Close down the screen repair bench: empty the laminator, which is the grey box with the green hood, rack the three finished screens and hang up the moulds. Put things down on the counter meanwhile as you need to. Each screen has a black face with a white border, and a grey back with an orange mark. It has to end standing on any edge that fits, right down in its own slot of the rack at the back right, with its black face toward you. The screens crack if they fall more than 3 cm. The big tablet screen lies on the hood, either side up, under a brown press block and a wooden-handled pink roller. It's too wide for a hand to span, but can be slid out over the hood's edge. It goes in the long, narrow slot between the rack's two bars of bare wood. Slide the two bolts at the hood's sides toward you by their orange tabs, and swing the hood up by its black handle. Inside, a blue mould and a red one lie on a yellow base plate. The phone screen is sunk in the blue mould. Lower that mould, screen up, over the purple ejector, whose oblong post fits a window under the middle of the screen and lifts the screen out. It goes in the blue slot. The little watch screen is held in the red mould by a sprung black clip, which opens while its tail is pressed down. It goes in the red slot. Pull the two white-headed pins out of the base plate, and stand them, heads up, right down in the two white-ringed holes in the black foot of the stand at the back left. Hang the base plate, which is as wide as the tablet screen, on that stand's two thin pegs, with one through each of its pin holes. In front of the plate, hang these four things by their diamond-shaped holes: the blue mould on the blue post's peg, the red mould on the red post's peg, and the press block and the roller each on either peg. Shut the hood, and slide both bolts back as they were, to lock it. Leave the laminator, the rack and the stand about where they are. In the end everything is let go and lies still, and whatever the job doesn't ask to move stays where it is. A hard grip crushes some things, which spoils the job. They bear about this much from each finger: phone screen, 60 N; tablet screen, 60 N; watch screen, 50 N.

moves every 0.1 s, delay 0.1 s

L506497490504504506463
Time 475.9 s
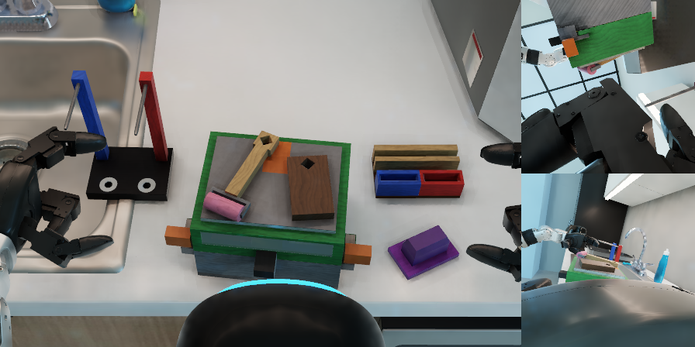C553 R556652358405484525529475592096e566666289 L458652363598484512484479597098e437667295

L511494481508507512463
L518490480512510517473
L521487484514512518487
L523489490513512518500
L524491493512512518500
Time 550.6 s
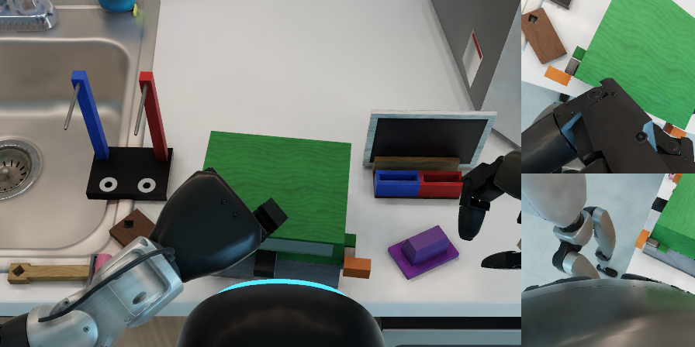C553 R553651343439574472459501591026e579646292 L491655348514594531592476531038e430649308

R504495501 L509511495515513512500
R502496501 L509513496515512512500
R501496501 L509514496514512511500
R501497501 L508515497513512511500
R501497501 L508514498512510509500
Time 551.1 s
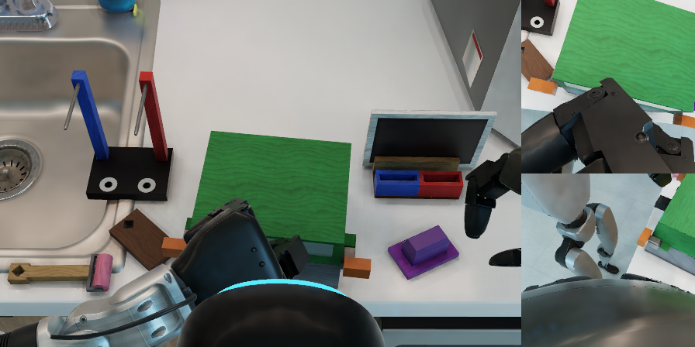C553 R554650343440575472458501591026e579645292 L495659346508586551599486508038e430650307

R501497501 L506513498510508508500e503509497
R501498501 L505512499508507506500
R501498501 L504511499507506506500
L505510500507506505500
L505511499506506505500
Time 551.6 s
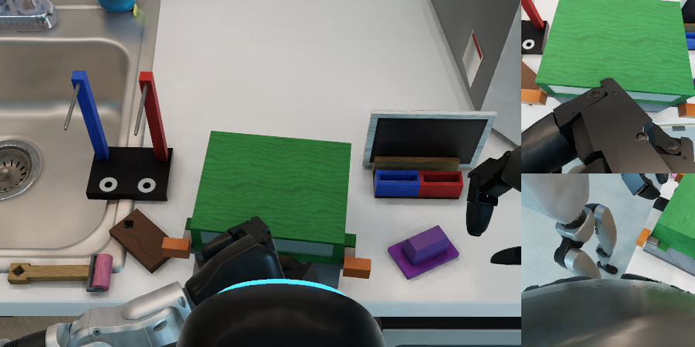C553 R554649343440575473458500591026e579645292 L498662346507577563600496494038e431652306

L503509499503504504500
L502506499501502502500
L501504498
L501503499
L501503499
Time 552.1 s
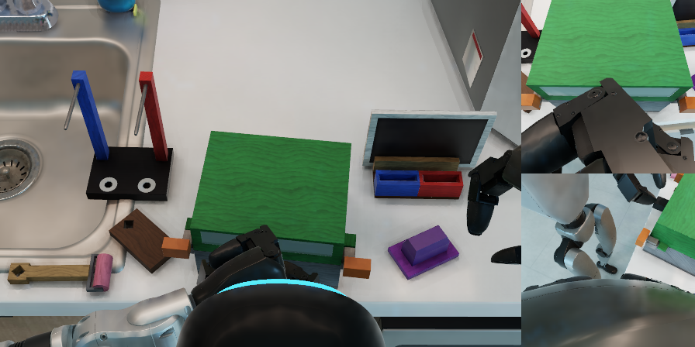C553 R554649343440575473458500591026e579645292 L499664346506574567599501490038e431652306

L501503499
L500503499
L500502499
hold
hold
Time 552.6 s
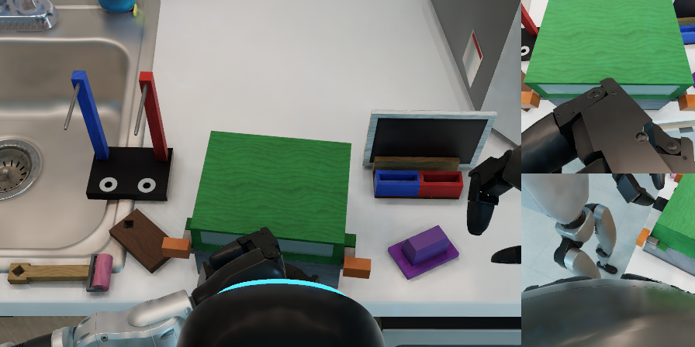C553 R554649343440575473458500591026e579645292 L499665345507575566599500490038e431653306

hold
L500504504
L501507506
L501508507
L500507506
L500507506
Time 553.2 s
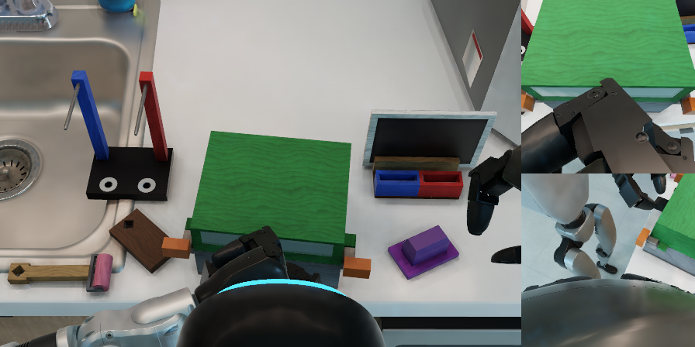C553 R554649343440575473458500591026e579645292 L499667347507575566599500489038e432654306

L500506506
L500504505
L500503504
L500502503
L500501502
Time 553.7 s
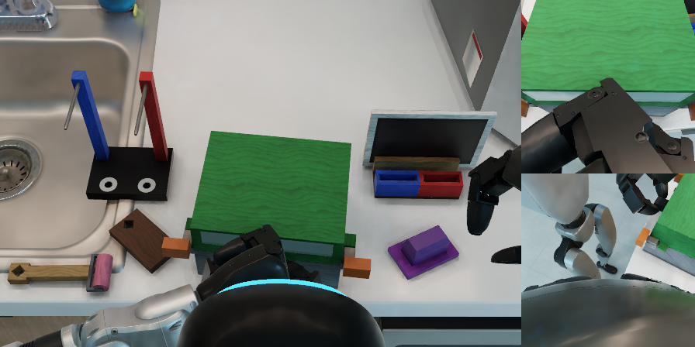C553 R554649343440575473458500591026e579645292 L499669349507575566599501490038e433655307

hold
L500499500500501500472
L500499500500501500472
L500499500500500500480
L500499501500500500491
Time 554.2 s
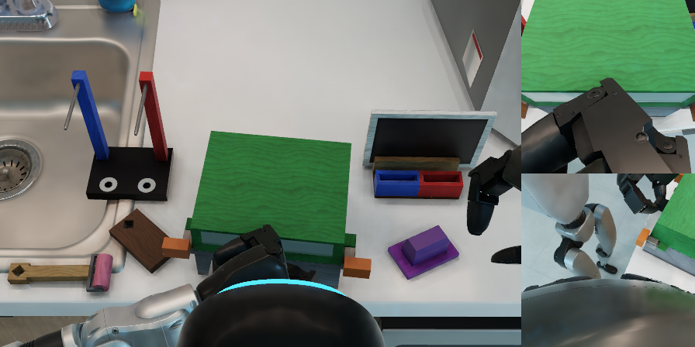C553 R554649343440575473458500591026e579645292 L499670349507575566599501489023e433655307

L501499500500500500493
L501499500500500500493
L501499500500500500493
hold
hold
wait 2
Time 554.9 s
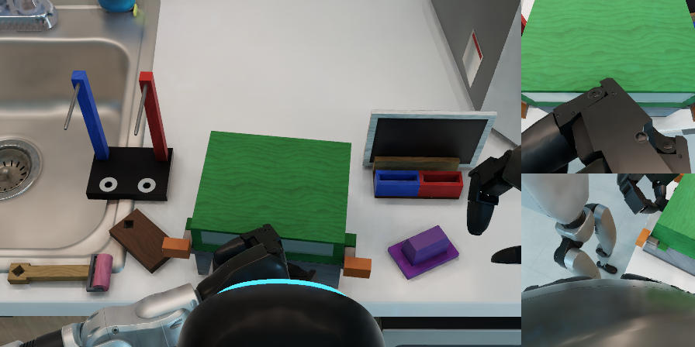C553 R554649343440575473458500591026e579645292 L499670349506575566599501489022e433654308

L500483504499500500490
L501467507498500500490
L501456513497501499490
L501454518497499498490
L501458522496499498490
L500461526495499499490
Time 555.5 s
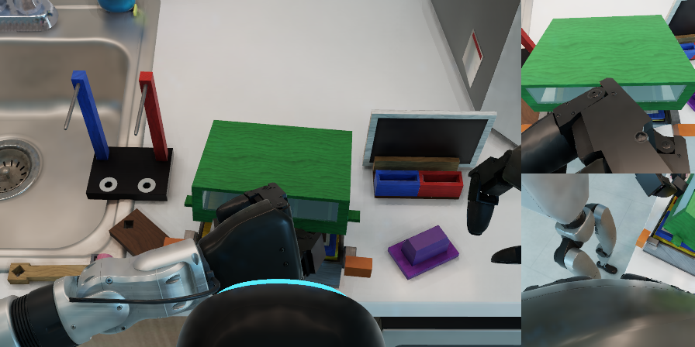C553 R554649343440575473458500591026e579645292 L500656354506577563599502488024e434646314

L500464531495499498490
L500466535495498498490
L500471538495498498490
L500474539495498498490
L498483529497498498490
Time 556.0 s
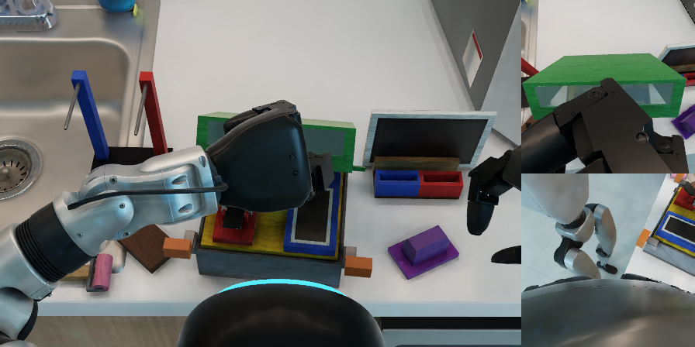C553 R554649343440575473458500591026e579645292 L503641367506581558599502487025e441635323

L498488531497498498490
L498489533497498499490
L497490532497497500490
L497495527497498500490
L496497525498498499490
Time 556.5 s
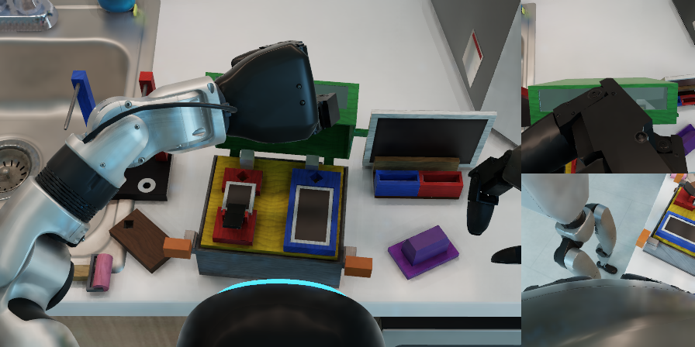C553 R554649343440575473458500591026e579645292 L505636379506584554599501487026e449628328

L498498523
L496499520498498500490
L495500517498498501490
L495500512
L495501511
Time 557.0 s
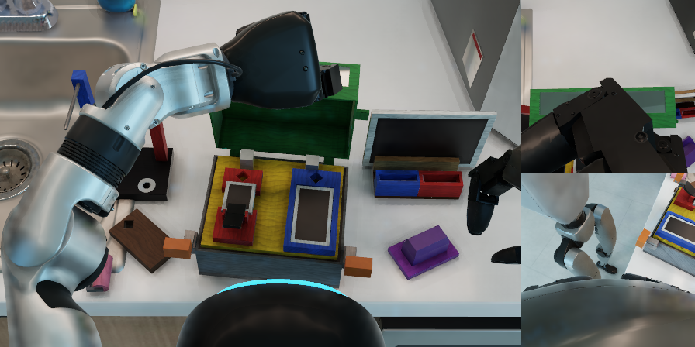C553 R554649343440575473458500591026e579645292 L506635387507585552599500487026e457624330

L496501510
L495501509
L495501509499498500490
L496501509
L495501509498497501490
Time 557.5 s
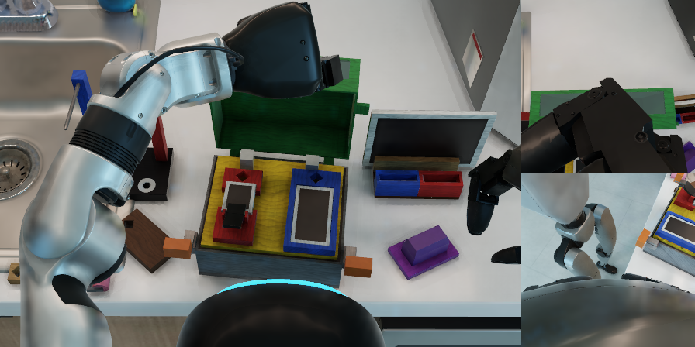C553 R554649343440575473458500591026e579645292 L506635390507585552599499487026e461622331

L494501506
L494501504
L495501502500499501520
L495501502500499501520
L496500502500499500515
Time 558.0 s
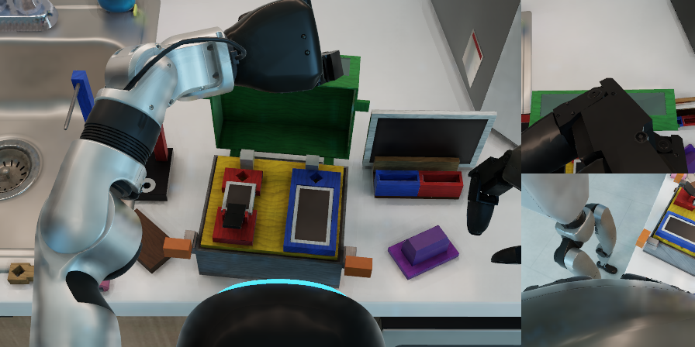C553 R554649343440575473458500591026e579645292 L506636391506586551599500488028e465620331

L497498502500499499510
L498498501501499500507
L500498500501500500506
L500498500501500499505
L500499500500500499505
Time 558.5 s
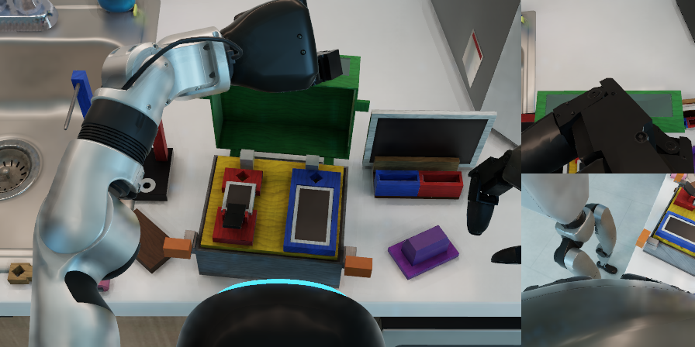C553 R554649343440575473458500591026e579645292 L505636391505586551599501489035e464620331

L500499500500500499505
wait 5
L499490494
L499480487
L487485484498500498463
L476496484496500497463
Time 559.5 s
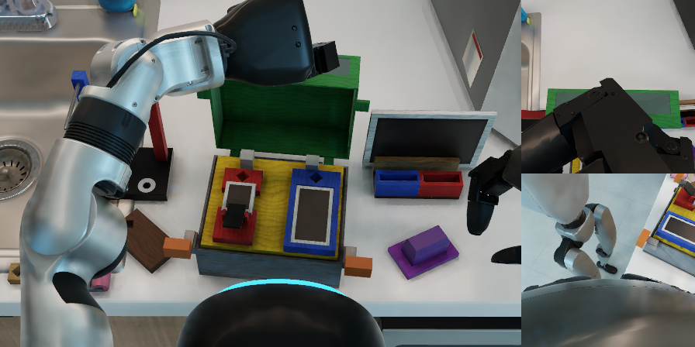C553 R554649343440575473458500591026e579645292 L503631390505585552600500491032e460620330

L472502486495500496476
L473503485496501496493
L471504485496500495500
L472505486496499495500
L473504484495499495500
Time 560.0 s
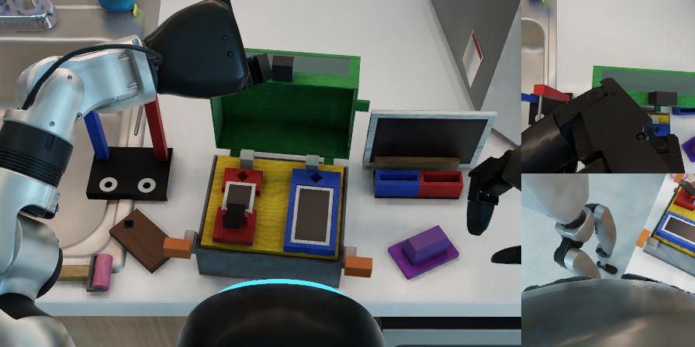C553 R554649343440575473458500591026e579645292 L487633385508588546600493495000e447623326

L471503482495498495500
L472503483495498495500
L474501481495498495500
L473501479494496495500
L474501479493496496500
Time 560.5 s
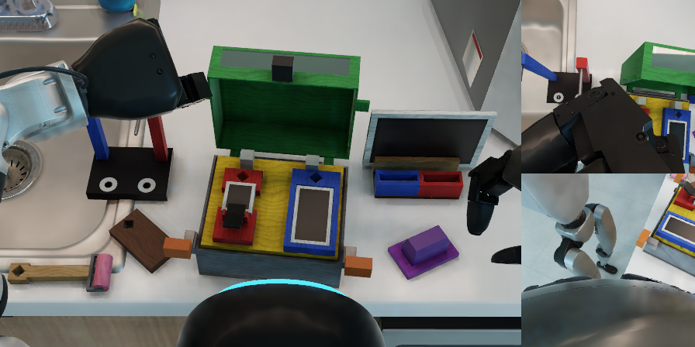C553 R554649343440575473458500591026e579645292 L472635379511591539599487503000e436625319

L477504478493496496500
L475508477492495495500
L476510478493495496500
L479511479493494496500
L480514480493494496500
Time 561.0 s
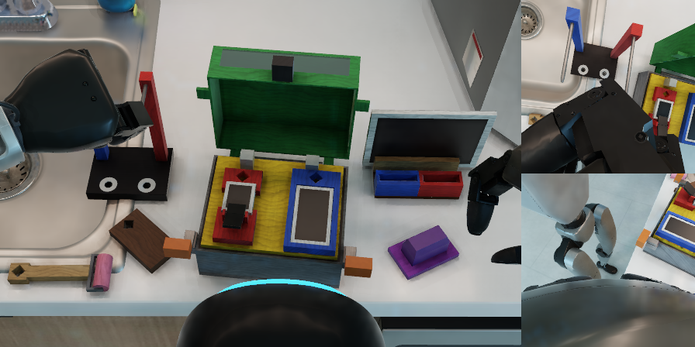C553 R554649343440575473458500591027e579645292 L459639370511595529598484514000e428626309

L481515481494494496500
L489508488497497497500
L491506490498497497500
L491506491497496497500
L489507490496496498500
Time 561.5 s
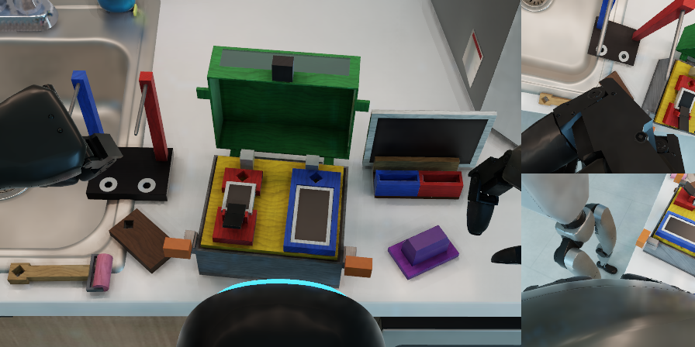C553 R554649343440575473458500591027e579645292 L451645363512597522596482523000e424626301

L492505493497497498500
L493505494498497499500
L493506494498498499500
L494505494498498499500
L493504495498498499500
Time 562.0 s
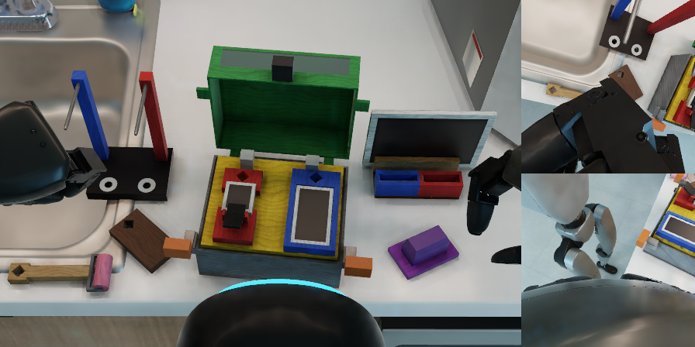C553 R554649343440575473458500591027e579645292 L448647360513597519594482528000e423625297

L493505494497497499500
L495504496498498499500
L497503497
L498501499
L497501499
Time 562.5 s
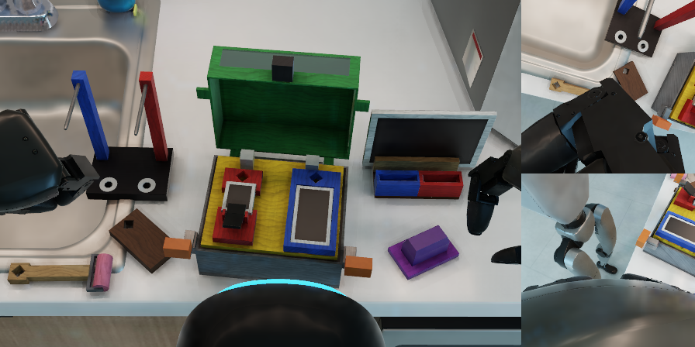C553 R554649343440575473458500591027e579645292 L446649358514598517594482530000e423624295

L497501499
L498501499
hold
hold
hold
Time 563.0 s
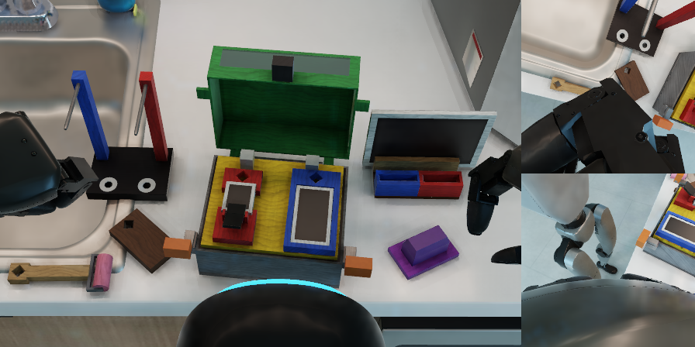C553 R554649343440575473458500591027e579645292 L446649358514598516593482531000e423624295

R491503504503493498540
R481506508506486496540
R475509510508482495540
R475512511508481494530
R475511511509481495521
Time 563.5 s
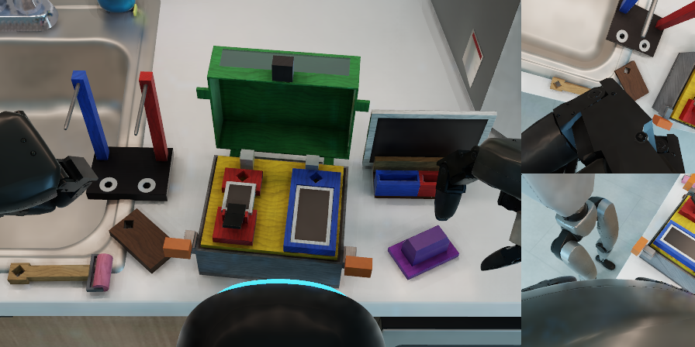C553 R548650346447579469444495583058e578646296 L446649358514598516593482531000e423624295

R474511512509481495515
R475511511509481494510
R475511511509481494508
R474511511509481494506
R474511512509481494506
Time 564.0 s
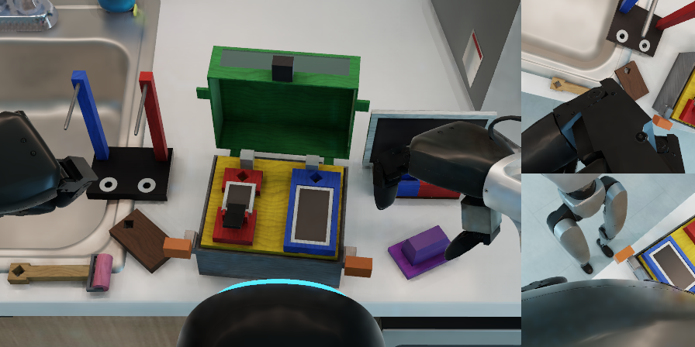C553 R537654352462587468422489562070e573648304 L446649358514598516593482531000e423624295

R474511512509481494505
R474511511509481494505
R474511511509480494505
R474510511509480494505
R476510510508482495505
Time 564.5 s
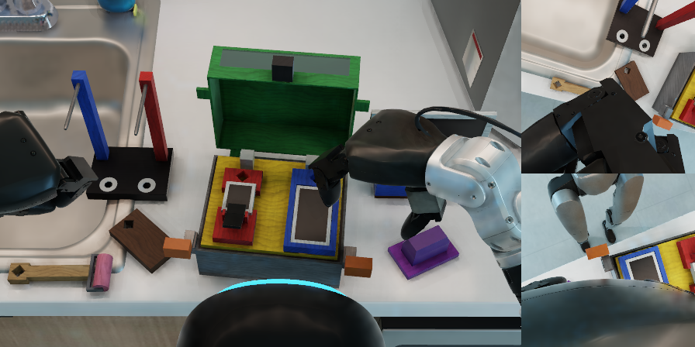C553 R525657358479594472407489536071e567648313 L446649358514598516593482531000e423624295

R479509508507484496500
R482507507506487497500
R488504504504492498500
R490503503504493498500
R490502502504493498500
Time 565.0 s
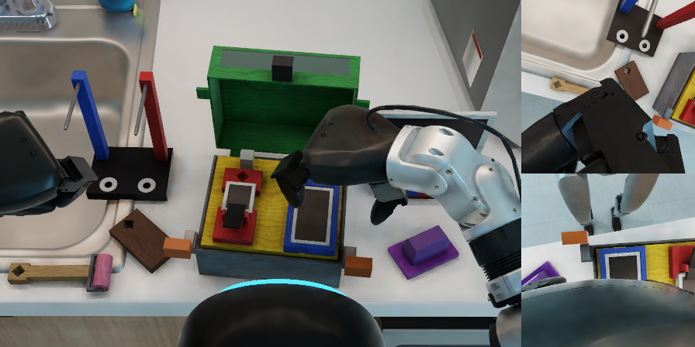C553 R518660362489597477402493517072e560646318 L446649358514598516593482531000e423624295

R488501503504492498500
R489501503503493499500
R490501503503493499500
R490501502503493499500
R491500502503494499500
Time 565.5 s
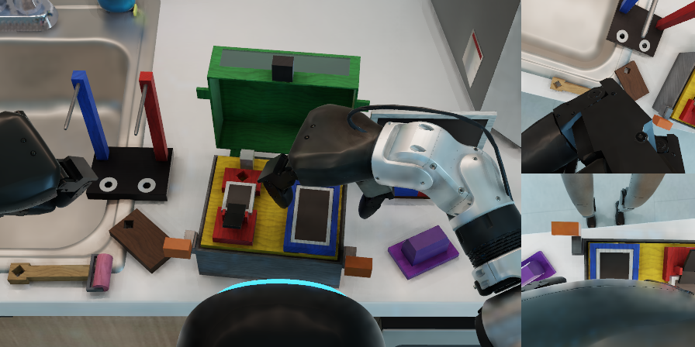C553 R515662363493598481400495508072e558645321 L446649358514598516593482531000e423624295

R493500501502496500500
R495499500
R495498499
R495497499
R495498499
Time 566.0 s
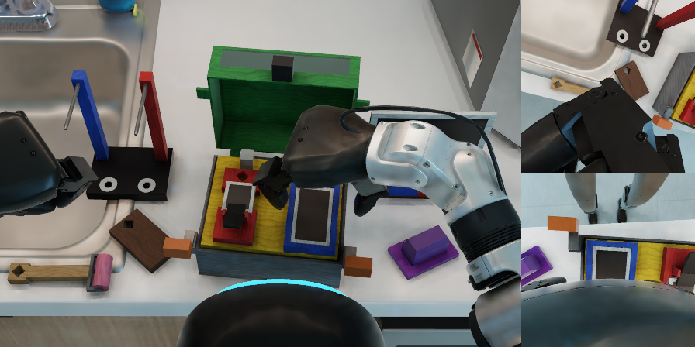C553 R514662364495598482400495504072e556644322 L446649358514598516593482531000e423624295

R495498499
R497498499
R498498499
R498498499
hold
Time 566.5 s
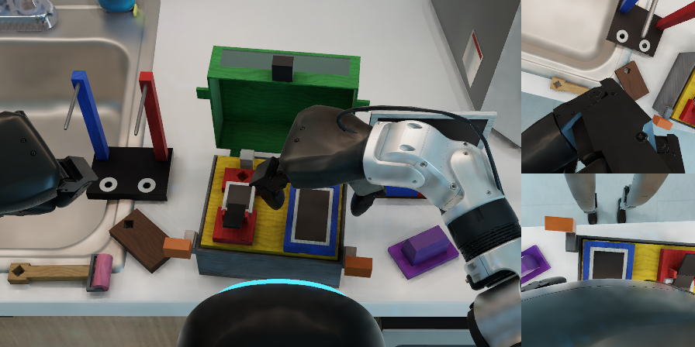C553 R513662364495598483400495503072e556645322 L446649358514598516593482531000e423624295

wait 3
R500505500
R499510500
R500513500
R502515501
R502512501
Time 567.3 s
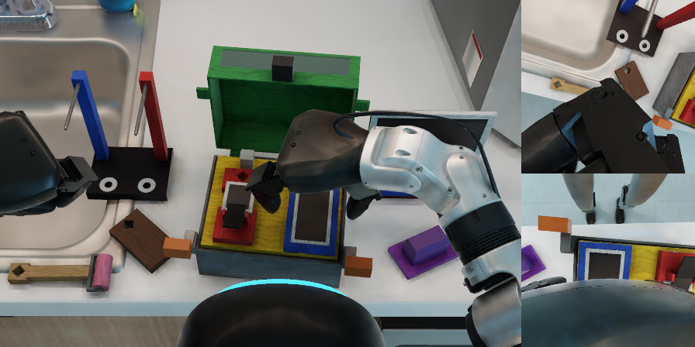C553 R512664363494598483400494502072e556645322 L446649358514598516593482531000e423624295

R502512501
R502512501
R502512501
R502510500
R503508500
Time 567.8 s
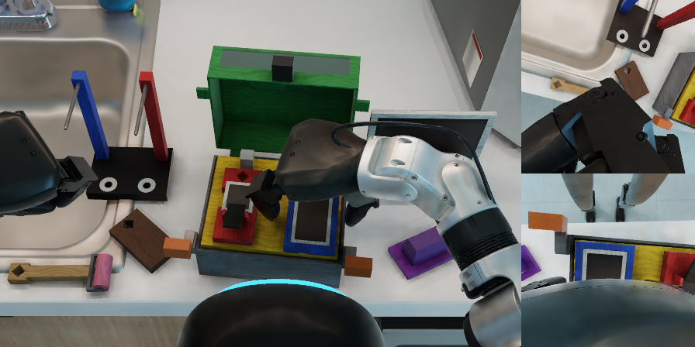C553 R512667364494598483400494502072e556647321 L446649358514598516593482531000e423624295

R502507500499502499500
R502506500
R503506500
R503506500
R503506500
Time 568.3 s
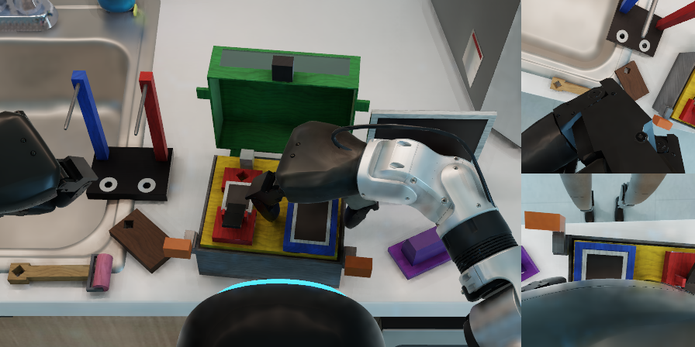C553 R512668364493598483400493503072e556647321 L446649358514598516593482531000e423624295

R503506500
R503505500
R503505500
R502505500
R503505500
R502504500
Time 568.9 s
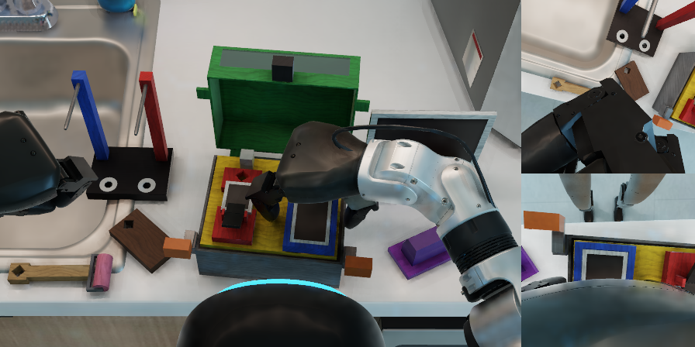C553 R512668364492598483400493503072e556647321 L446649358514598516593482531000e423624295

R502504500
R502504500
R502504500
R502504500
R502504500
R502504500
R502504500
R502504500
R502504500
R502501500
R502498499
R501496499
R501496499
R501496500500500500467
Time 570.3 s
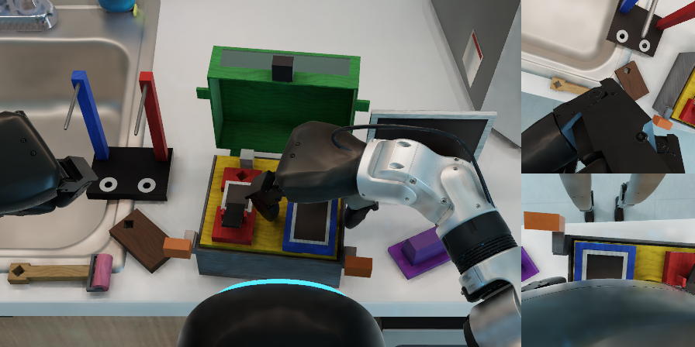C553 R512668364493598483400494504072e556647321 L446649358514598516593482531000e423624295

R501496500500499500467
R501497500500499500477
R500498500500499501489
R500498500500500501490
R500498500500500501490
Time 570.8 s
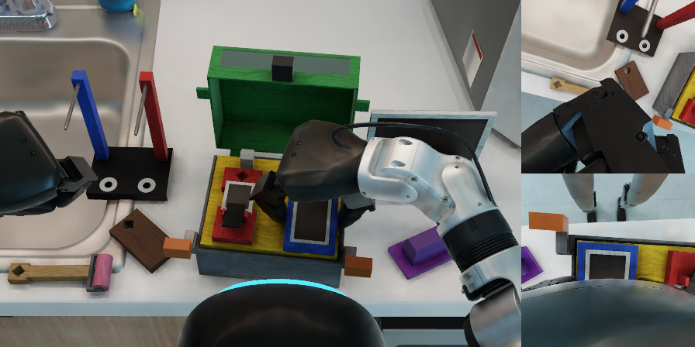C553 R513668364495598483400495504055e556647321 L446649358514598516593482531000e423624295

R499498500500500501490
R499498499
R499498500
hold
hold
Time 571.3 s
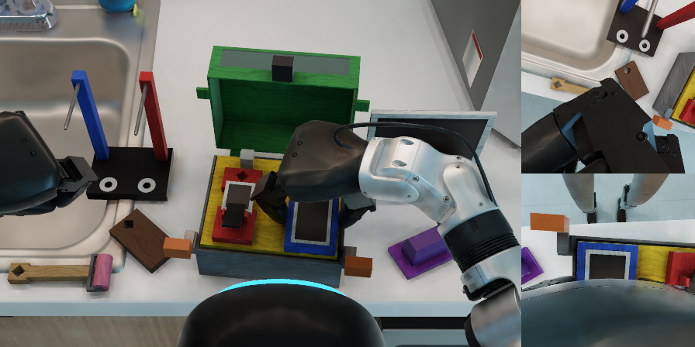C553 R513668363494598482400495504055e556647321 L446649358514598516593482531000e423624295

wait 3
R499488496
R500477493
R508472494501508500490
R515473498501516501490
R521482502501522502490
R524490505501523502490
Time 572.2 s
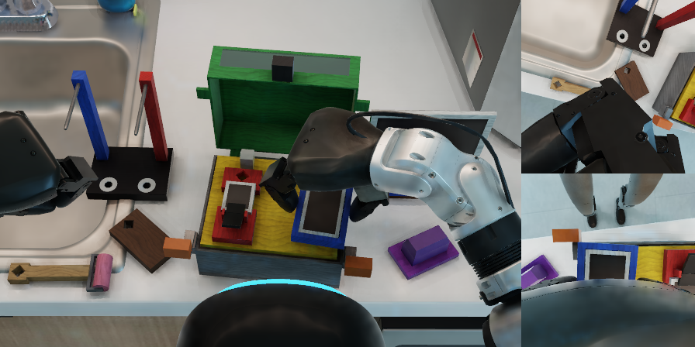C553 R516660362493598483401495515055e560646319 L446649358514598516593482531000e423624295

R527497507501524501490
R530500509501524499490
R531502509501524499490
R531504508501525499490
R531507506502525499490
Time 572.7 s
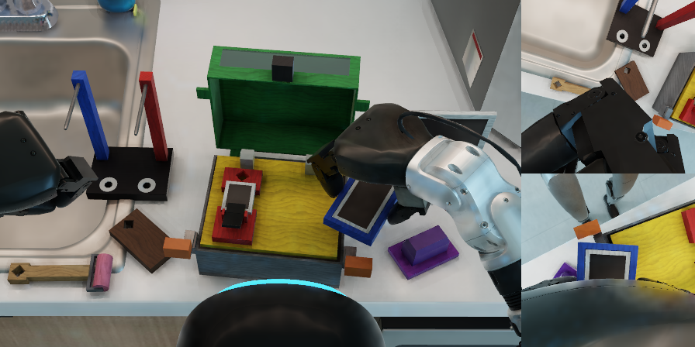C553 R528660363486598485412494547055e566649312 L446649358514598516593482531000e423624295

R531508505502525499490
R530511504502525499490
R527511503502523499490
R520508502503517498490
R517506501503514498490
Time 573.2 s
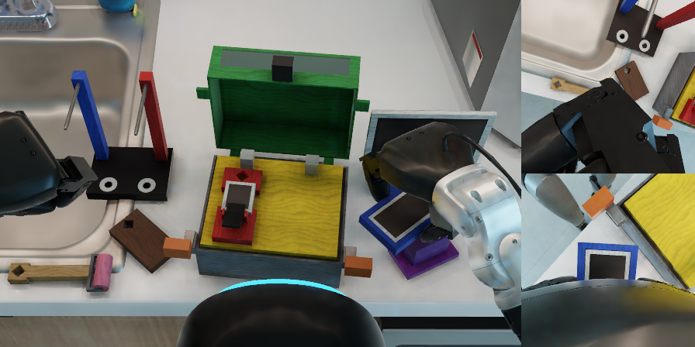C553 R539666362481598489433495574055e569654306 L446649358514598516593482531000e423624295

R516506501502513498490
R516507500502512498490
R514506500502511498490
R512505500502509498490
R509502501502507498490
